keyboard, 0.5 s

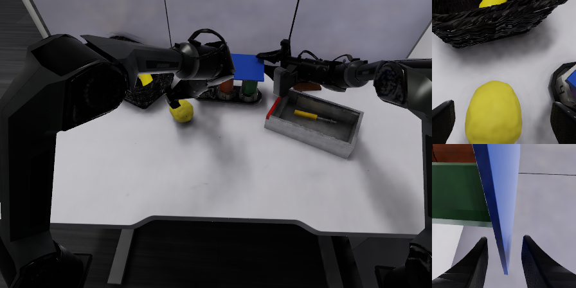R 129 425 657, -81 15 57, -13 -99 9, 29. L -94 451 544, -42 77 48, 76 1 65, 82. Camera 536, -1 77 63, 100 1 0

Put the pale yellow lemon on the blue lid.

R> d14 f1 s11
